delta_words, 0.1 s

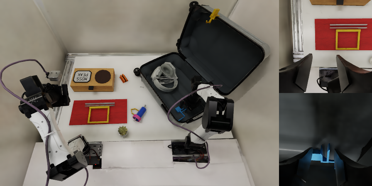R 310 908 433, 2 100 5, 55 3 -84, 45. L -371 671 364, -4 74 67, 100 1 5, 51. Camera 950, 1 86 52, 100 -2 0

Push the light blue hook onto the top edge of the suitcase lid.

R down 10 near 4 tipnear 2 tipleft 1 open 1 L right 0 tipaway 0 open 1
